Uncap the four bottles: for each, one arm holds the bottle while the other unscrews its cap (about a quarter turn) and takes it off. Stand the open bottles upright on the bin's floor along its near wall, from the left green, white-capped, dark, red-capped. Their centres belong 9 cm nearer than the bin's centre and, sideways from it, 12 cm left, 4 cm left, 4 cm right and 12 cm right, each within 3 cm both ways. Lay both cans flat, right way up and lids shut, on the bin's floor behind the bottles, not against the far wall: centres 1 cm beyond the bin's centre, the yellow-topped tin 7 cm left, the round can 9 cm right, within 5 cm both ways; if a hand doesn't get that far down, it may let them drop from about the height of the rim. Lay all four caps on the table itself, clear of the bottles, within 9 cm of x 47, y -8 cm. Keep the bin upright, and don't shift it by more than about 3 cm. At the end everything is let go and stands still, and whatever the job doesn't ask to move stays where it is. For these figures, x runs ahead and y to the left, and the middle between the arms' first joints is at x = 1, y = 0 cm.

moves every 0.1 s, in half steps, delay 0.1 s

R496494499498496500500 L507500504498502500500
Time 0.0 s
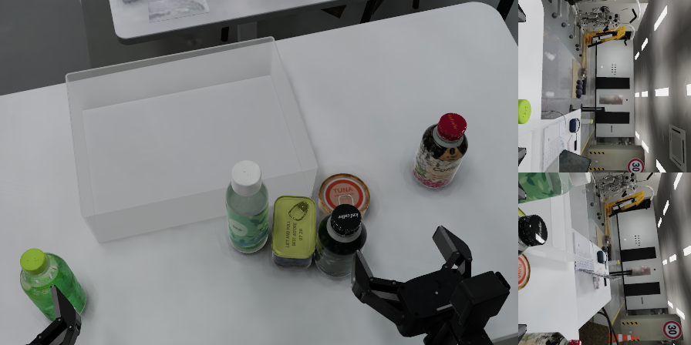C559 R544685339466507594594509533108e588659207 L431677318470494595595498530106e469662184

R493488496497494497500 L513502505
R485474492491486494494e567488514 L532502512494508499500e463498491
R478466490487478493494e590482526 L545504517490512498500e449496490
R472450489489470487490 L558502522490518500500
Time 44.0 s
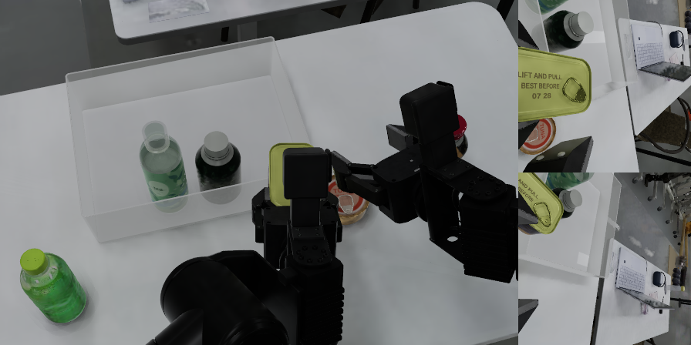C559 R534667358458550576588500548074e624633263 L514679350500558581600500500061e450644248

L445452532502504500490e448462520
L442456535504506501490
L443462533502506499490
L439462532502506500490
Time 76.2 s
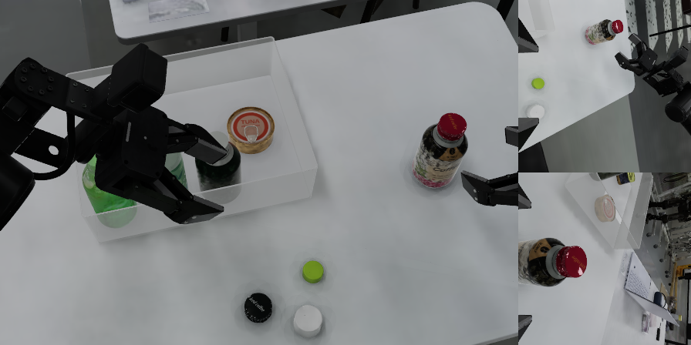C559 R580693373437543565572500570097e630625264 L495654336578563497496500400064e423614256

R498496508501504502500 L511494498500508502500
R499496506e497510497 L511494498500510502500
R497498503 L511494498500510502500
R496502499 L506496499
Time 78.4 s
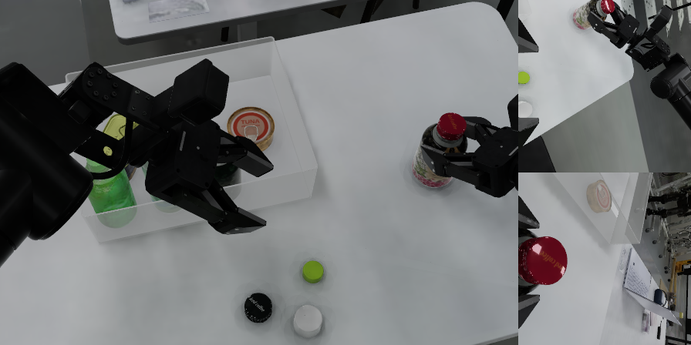C559 R569700383438543566573500568066e615633272 L506659335576564491488500401064e430616260

R498496501
R500496502
R501488502
R500482502
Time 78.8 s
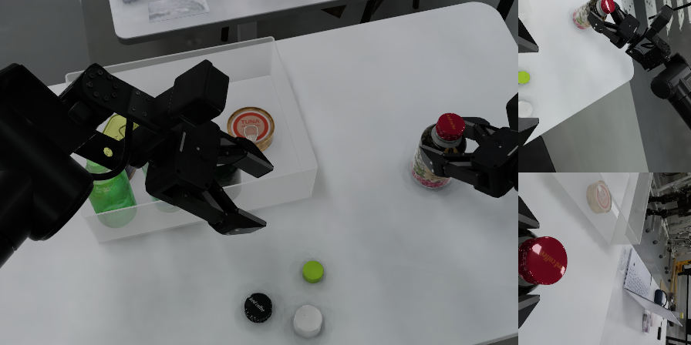C559 R569700383438543565573501569066e616633272 L506659335576564491488500401064e430616260

R493470496502494500490
R486464490502490500490
R472464479502482500490
R460468470502476500490
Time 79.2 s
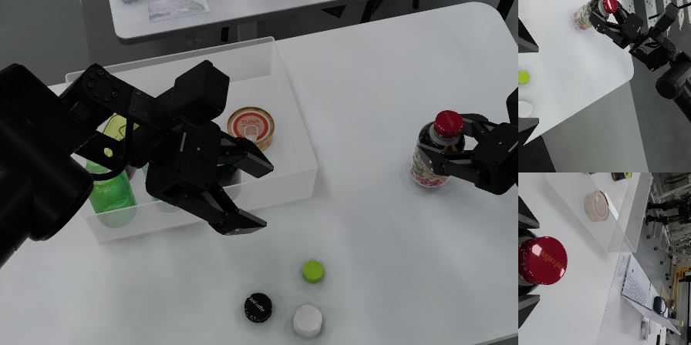C559 R566696381434543562569501573066e618631271 L506659335576564491488500401064e430616260

R453472466502472500490
R451472465503470503490
R449472465503468503490
R447474464502468500490
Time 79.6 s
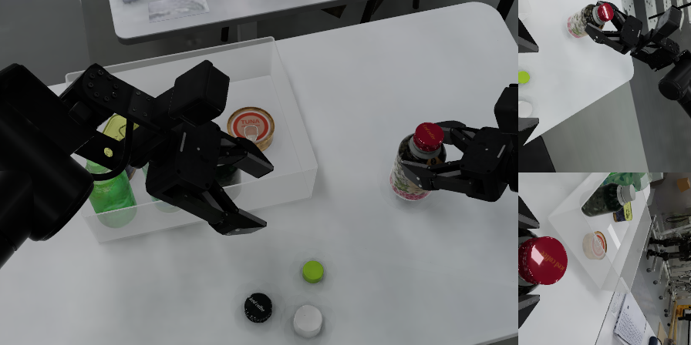C559 R555692371421543544549501587066e620629272 L506659335576564491488500401064e430616260

R444472466504470501490
R443472465503470503490
R441474463501468502490
R439474463503468503490
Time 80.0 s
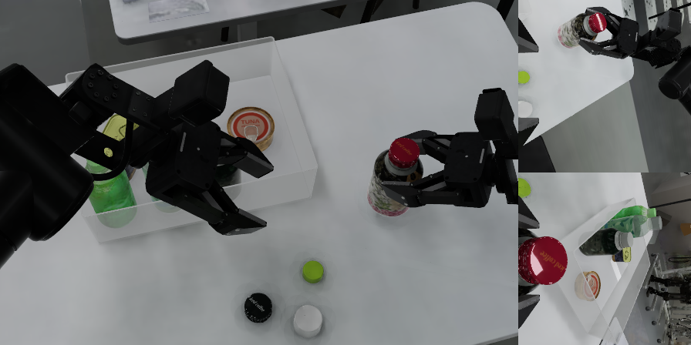C559 R545689362414544525528502596066e618629274 L506659335576564491488500401064e430616260

R439472465503468503490e479508511
R439474463501468502490
R441472463501470504490
R442474461503468503490
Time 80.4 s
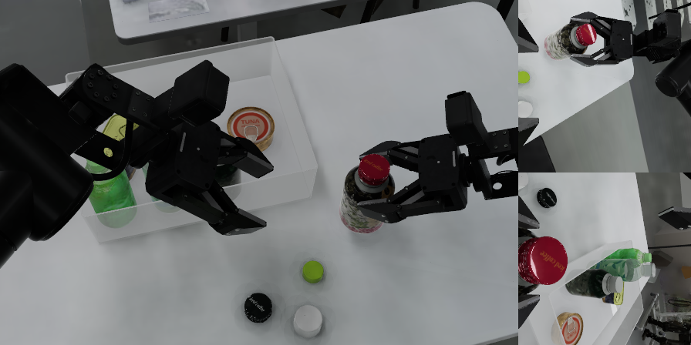C559 R535686354410543507508501600066e615629276 L506659335576564491488500401064e430616260

R441474463503470503490
R441476465501470502490
R441476463501468502490
R439474463503468503490
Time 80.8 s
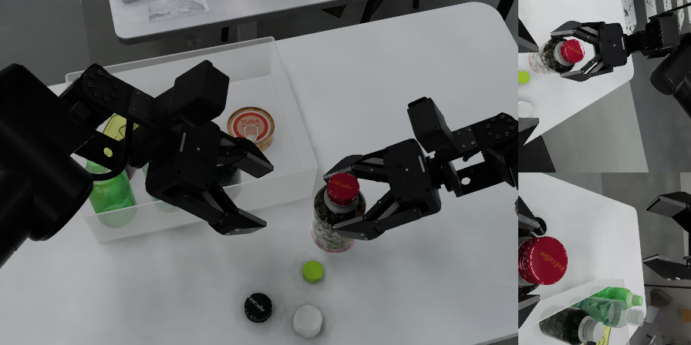C559 R523683343411543483482502598066e609630280 L506659335576564491488500401064e430616260

R462480480503482503490
R467482484501484502490
R466484477501480502490
R458480477501480502490
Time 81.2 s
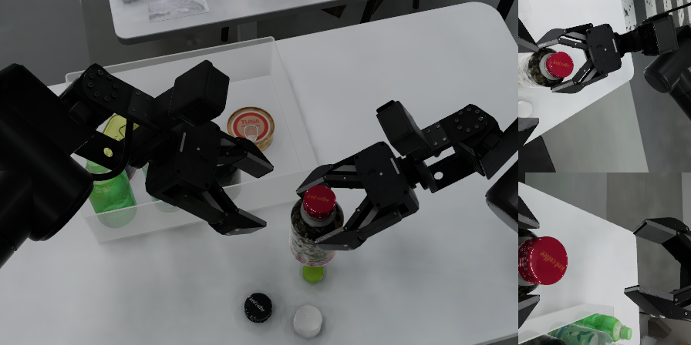C559 R516681338415543470468501595066e604630283 L506659335576564491488500401064e430616260

R474484490501490502490
R481486493501492502490
R482488489501490502490
R478486490501490502490
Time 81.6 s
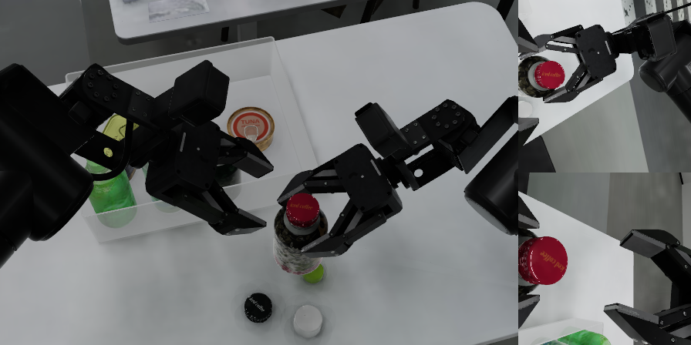C559 R512680335417543464460501592066e600630284 L506659335576564491488500401064e430616260

R481488493501492502490
R483488494501492502490
R487490495502494500490
R486490497502494500490
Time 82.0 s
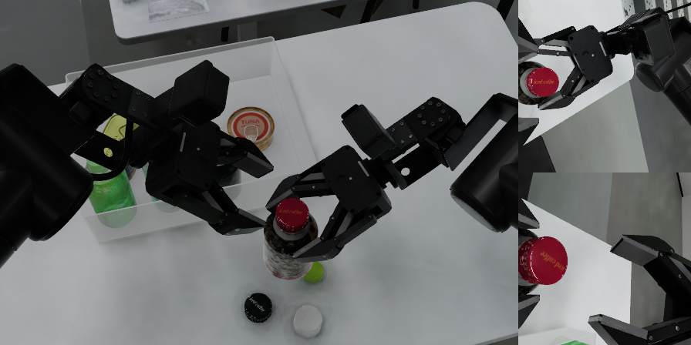C559 R510679333419543460456501590066e597630285 L506659335576564491488500401064e430616260

R487490495501494502490
R487490495501494502490
R492492498
R493492502
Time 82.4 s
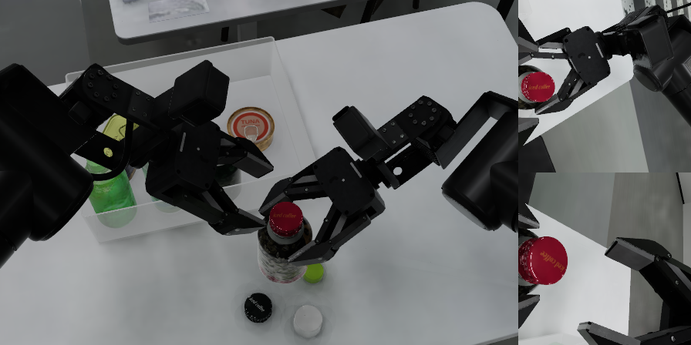C559 R508679332420543457453501588066e596630286 L506659335576564491488500401064e430616260

R495492503
R496492501
R498492501
R498492501
R498492501
R498492501
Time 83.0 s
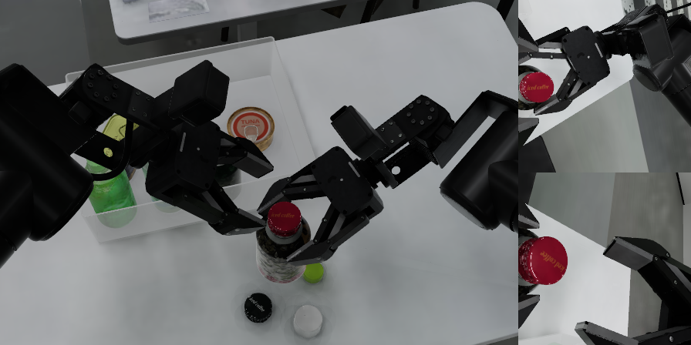C559 R508679331420543457453501588066e595630286 L506659335576564491488500401064e430616260

R499494504
R499496504
R499496504
R500494502
R498494501
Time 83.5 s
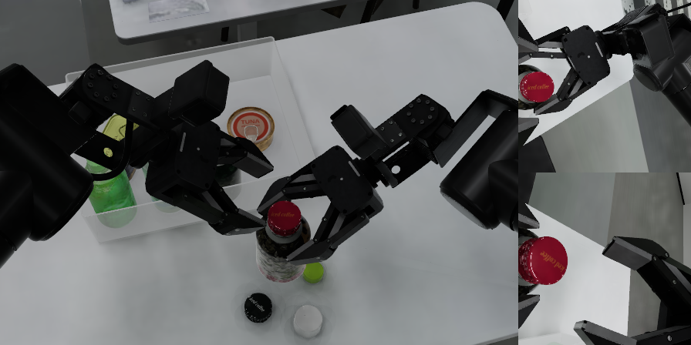C559 R508679332420543457453501588066e595630286 L506659335576564491488500401064e431616260

R498494501
R500496502
R500496502
R500496502
R500496502
R500496502 L511510498500500500495
R498496501 L519518496500500500495
R498496501 L535532492500502500491
L541536491500502500493
L531526493500500500495
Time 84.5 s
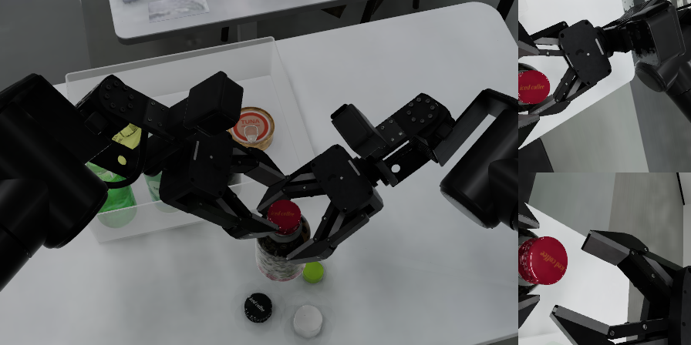C559 R508678332420543457453500588066e595630286 L510663334576564491488500401056e432617260

L517516496500500500495
L515512496
L513508497500502500470
L507504498500502502472
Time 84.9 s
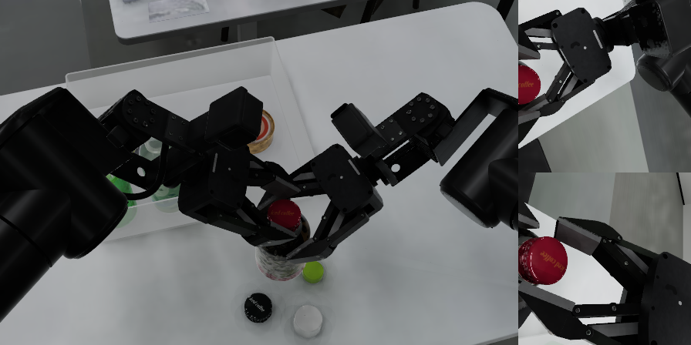C559 R508678332420542457453500588066e595629286 L514667333576564491488500401041e434619260

L502502499500500502482
L502502499500500500486
L502502499500500500486
L502502499500502500486
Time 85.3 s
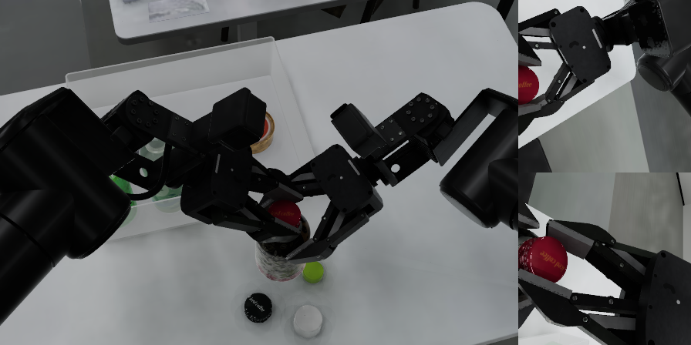C559 R508678332420542457453501588066e595629286 L514667334576564491489500401038e434619260

hold
hold
R500500500500508500490 L502502499500492500490
R500500502500518500490 L502502500500482500490
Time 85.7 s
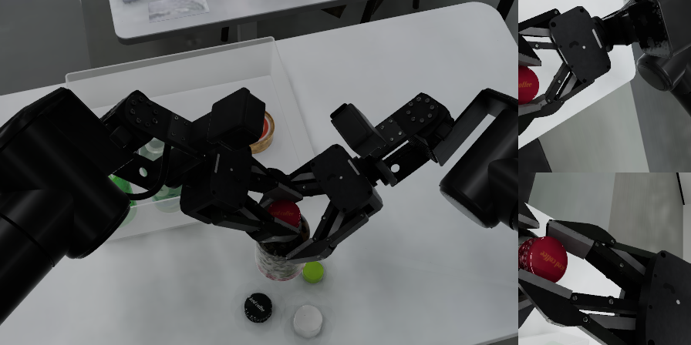C559 R508678332420543458454500589066e597630285 L514667334576564492490500401038e434620260

R502498500500528502490 L504500499500472500490
R502498500500536502490 L504500499500464500490
R504498499500538500490 L505500495499464498490
R505498495500536500490 L504500493499464498490
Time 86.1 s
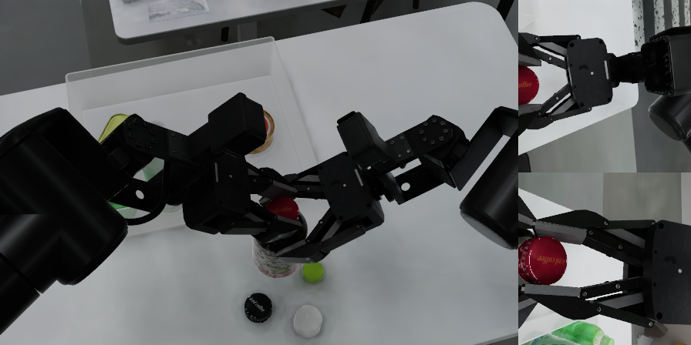C559 R507678334412543481479500598066e608630280 L513667336575565513517501401038e428622255

R505498495500536502490 L503500495499464498490
R505500497500538502490 L503500495498464500490
R505500497500538500490 L503502495498462500490
R505500495500536500490 L503502495499462498490e515548473
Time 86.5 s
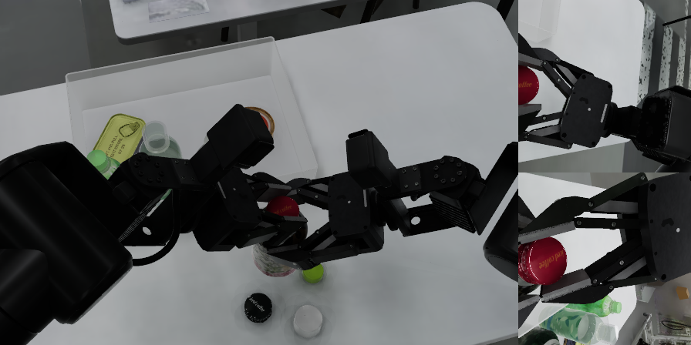C559 R507678335409542505505500600066e616630274 L513667336569565532541501409038e427627250

R505500495500536500490 L503502495499464498490
R505502497498536500490 L503504495499462498490
R503500497500528500490 L503504497499470498490
R503498497502522500490e508516477 L501506494499478498490
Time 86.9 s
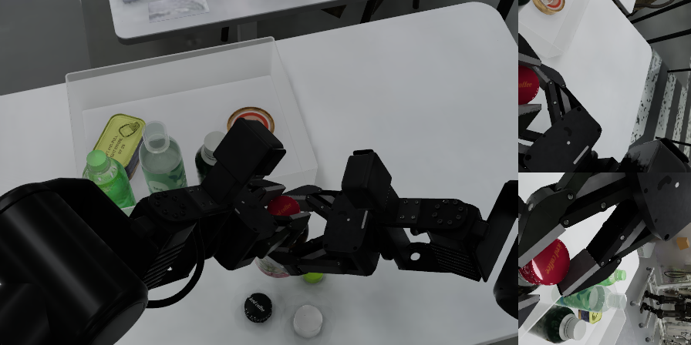C559 R507679336414543529532500595066e621630269 L513666336558564550564501423038e431636246

R501494496500510502490e504512483 L501494496498488500490
R497496495 L499488496
R498494500 L500484500
L502482500
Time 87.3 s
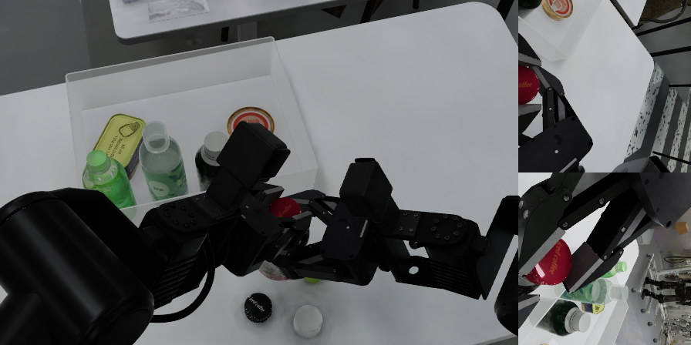C559 R507678335416543534538501592066e622632267 L513665336554565553570500428038e434639245

L502478500
L504478501
L504480501
L504482501
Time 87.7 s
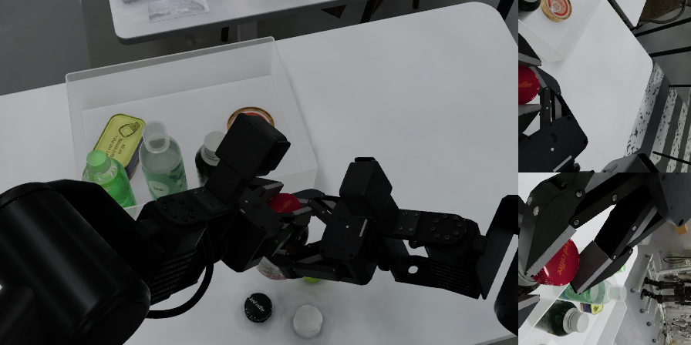C559 R507678335416542534538501592066e622632267 L513663336554565553570500428038e434638246

L502488500
L501492502e493492504
L501494502e493492504
L497498503
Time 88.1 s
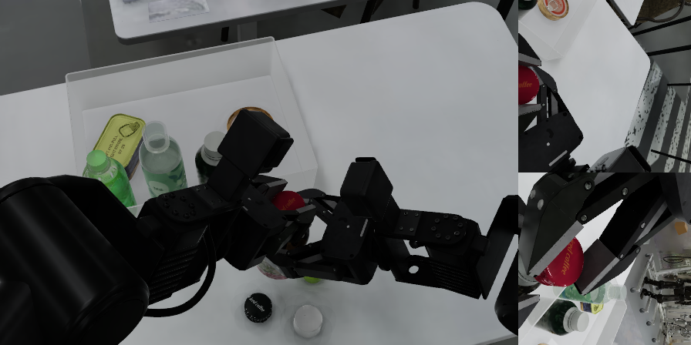C559 R508678335416542534538501592066e622632267 L514661335555564553570500428038e434638246

hold
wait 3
R501496506500504500490 L493496496
R503494513 L490492491
R506486526500510500490 L478484480
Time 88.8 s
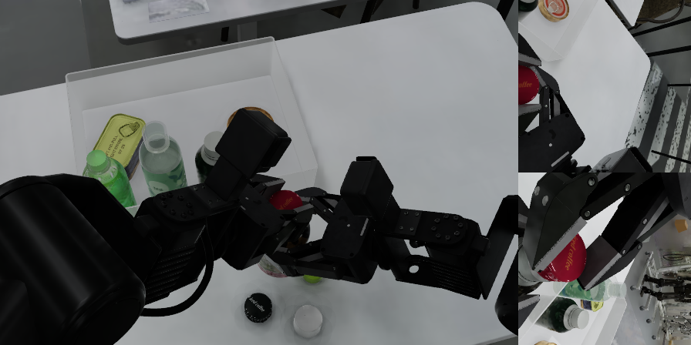C559 R508678336417542536540500592066e622632267 L513660335555564553570500428038e433637246

R510480542500514500490 L470478470
R503474556502518500490 L462478468
R500476566502520500490 L461480466e457488473
R492478568500520502490 L469500474e461490474
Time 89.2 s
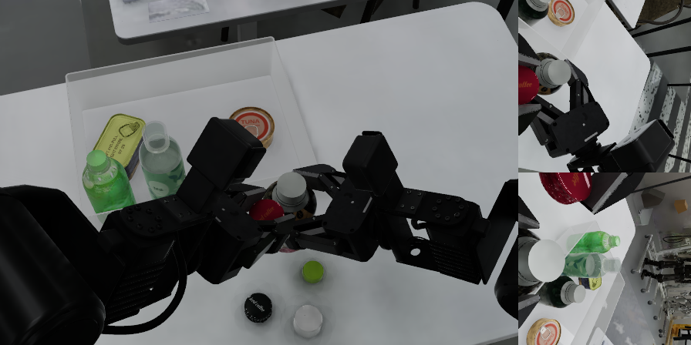C559 R510675345422543545550500587066e620632268 L507656329555564553569500428038e428637243

R488482573500520502490 L476518488500496500490
R484484572500520502490 L495544497500496500490
R486486573500522502490 L501562506500494500490
R485484570500520502490 L507574506
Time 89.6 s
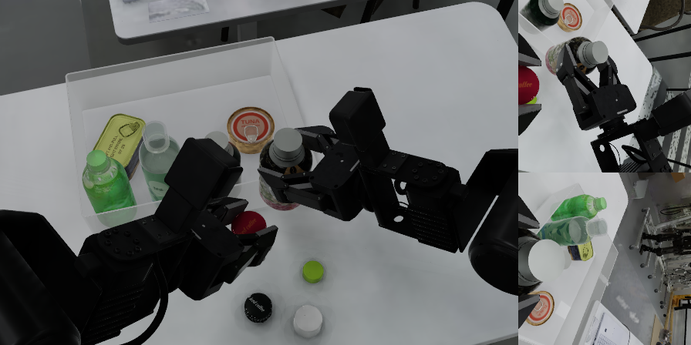C559 R509672360430543557563500578066e613634273 L503661328554563556572501430038e424637238

R483484570500520500490 L506576508496496501490
R483486568502520500490e441514521 L506574510498494501490
R482490564501518502490e440512518 L512572509498494500490
R484512548499514504490 L513574507
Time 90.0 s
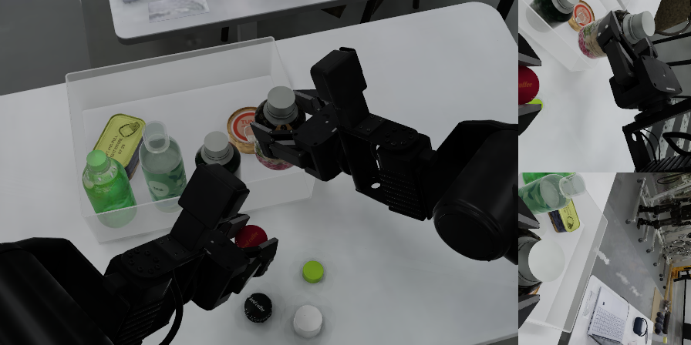C559 R508671374439543567574499567066e603636277 L504675331551564558575501433038e426641235

R489526536500510502490 L512572509498496500490
R494546517 L510572511498494500490
R493560502 L512572509
R495574495 L512574509498496500490
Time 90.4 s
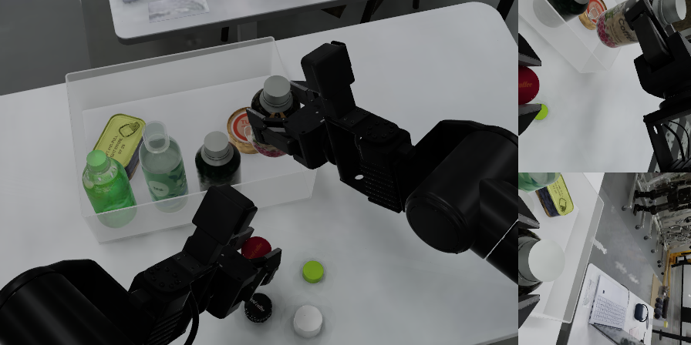C559 R507677381443541571578500563066e596639278 L505689334549564559577500436038e430644234

R496580493 L512574509498494500490
R496572493 L513572507
R496568493 L512572509498496500490
R495554495 L514568512
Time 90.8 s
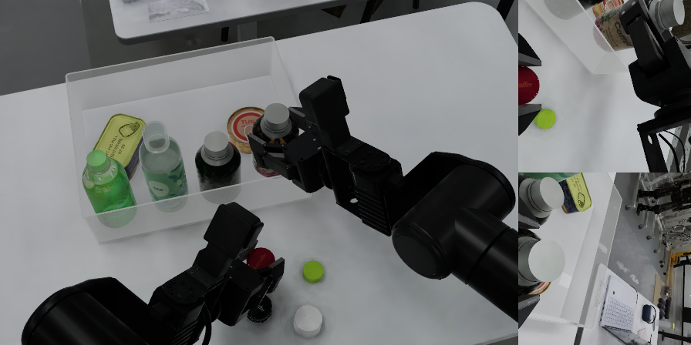C559 R508691380443541571578500563066e591642276 L507703337547564561579500439038e436648234

R493542494 L517564508
R493524496 L513550505
R493514496 L510540502
R495506497498500500514 L508524502
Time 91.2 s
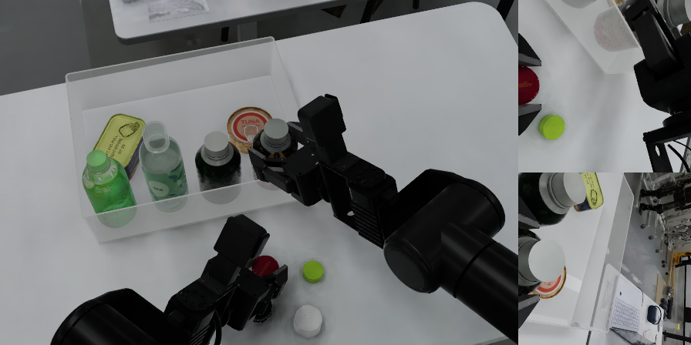C559 R508698380443542571578500562066e588643275 L508714339546564561580500440038e441650235

R495504497500500500510 L507514498
R495502497500500500507 L507504498500500500515
R497506497 L505502497500500500515
R499508496 L505502497500500500512
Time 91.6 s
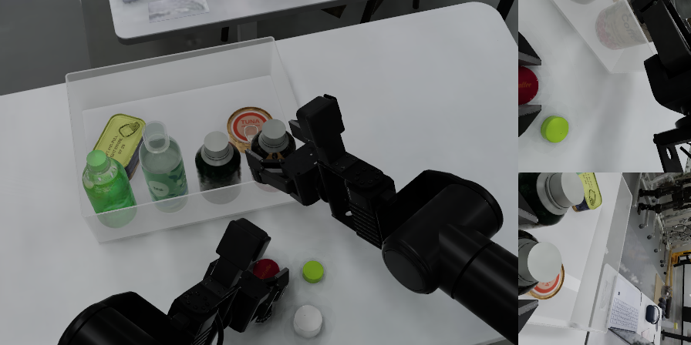C559 R507697380443541571578500562075e587644275 L509717340546564561580500440044e443650236

R499506496 L504500499
R499506496 L504500499
R499508496 L506500499
R501508496 L506500499
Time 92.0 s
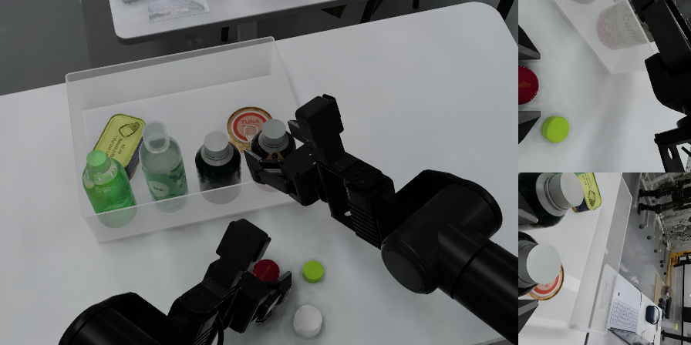C559 R507697380443541571578500562075e588644275 L509717340546565561580500440051e443650236

R503502495 L504500499
R506494491
R517482481 L501492496
R523474473 L499484494
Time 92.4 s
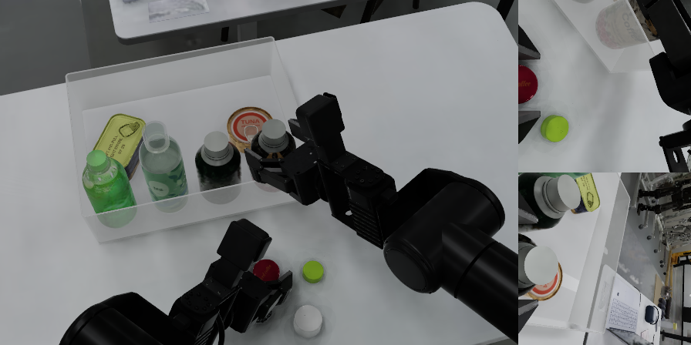C559 R507694379443541571578500562075e591643274 L509716339546565561580500440051e442650235

R534468463 L492462484500500498514
R538466456 L483444475500500498514
R543462451499498498510 L476432472500500500537
R545458449499498498510 L475428467500500500530
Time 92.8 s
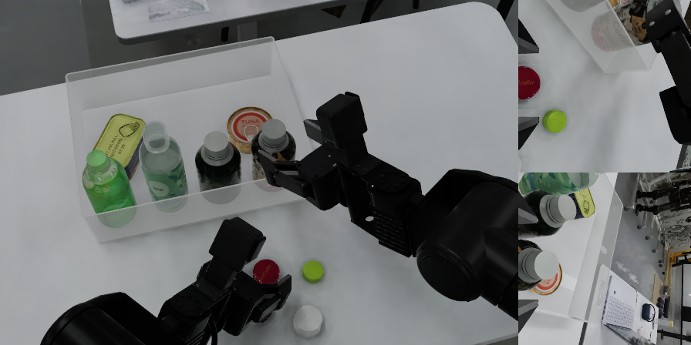C559 R512686372443541571578500562076e601642271 L507708336546565561580500440068e437649233

R538464462499500498522e552492473 L483448477502500500532
R525478473499500498517e531496481 L491474487502500500518
R515486479498500500511 L498488491500500500510
R514492483 L497490495
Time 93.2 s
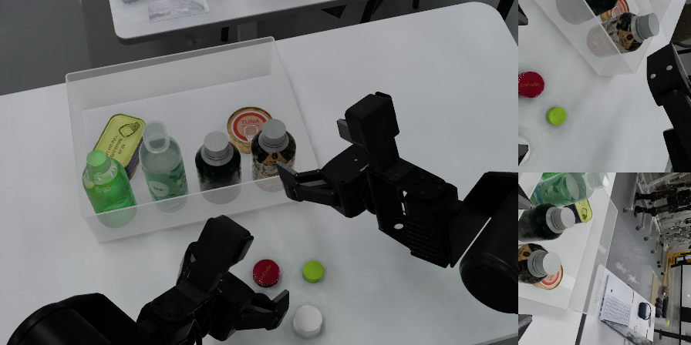C559 R518677365443541571578500563099e612640267 L503699332546564561580500440106e431648230

R512494486 L497492495
R509498490 L497494495
R506498491497500497508
R508498492497500497508
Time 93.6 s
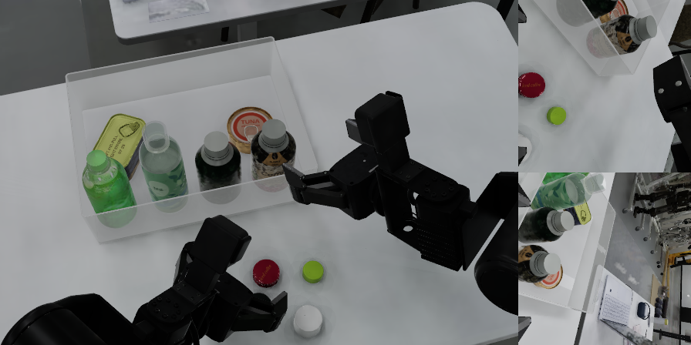C559 R520675363443541571578500562101e614639266 L503698331546564561580501440106e430647229

R506494491499500498506
R508496492
R504502491
R503506495
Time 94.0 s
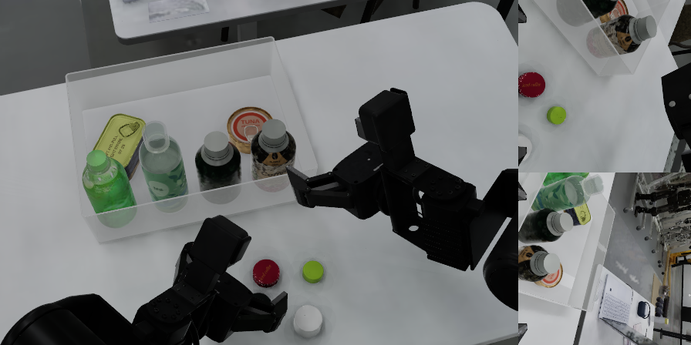C559 R521672362443541571578500562107e616638266 L503698331546564561580500440106e430647229

R503508497
R503508497
R503508497
R501510496
R501510496
R501510496
R501510496
R501510496
R500508498
R500506498
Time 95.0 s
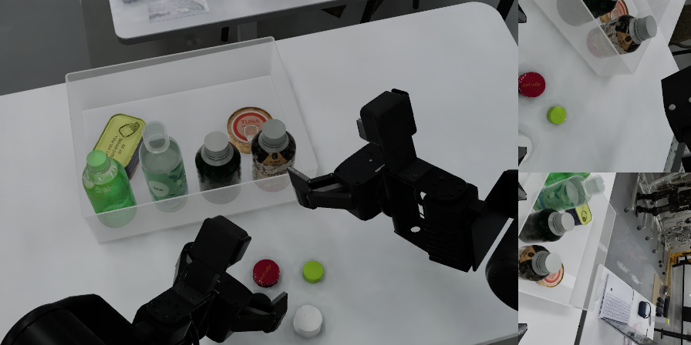C559 R521673362443542571578500562107e616638266 L503698331546564561580500440106e430647229

hold
hold
hold
hold
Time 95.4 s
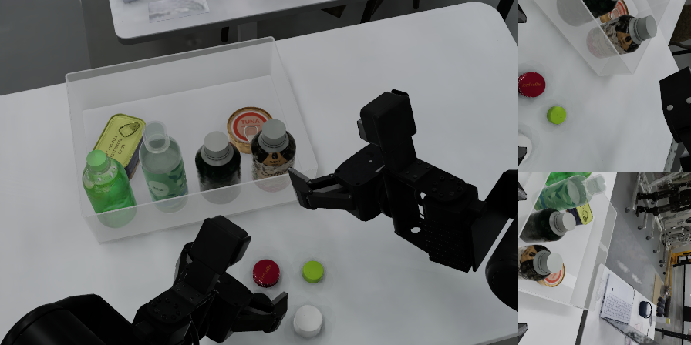C559 R521673362444542571578500562107e616638266 L503698331546564561580500440106e430647229

hold
hold
hold
hold
